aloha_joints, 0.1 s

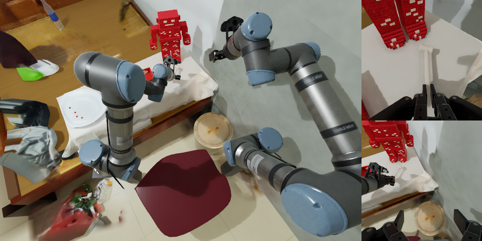R joints 102 -124 117 -111 -93 6, 333 -208 391, 47 4 -88, 9 -100 0, 88. L joints -115 -120 -121 4 92 -5, 527 20 44, 52 -20 -83, -33 -94 2, 10. Camera -237 20 1007, 42 -3 -91, -7 -100 0
[-2.002, -2.088, -2.103, 0.069, 1.609, -0.094, 0.12, 1.785, -2.160, 2.040, -1.933, -1.629, 0.107, 1.00]

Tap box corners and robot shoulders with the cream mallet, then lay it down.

[-2.002, -2.110, -2.110, 0.095, 1.611, -0.085, 0.00, 1.785, -2.160, 2.040, -1.933, -1.629, 0.107, 1.00]
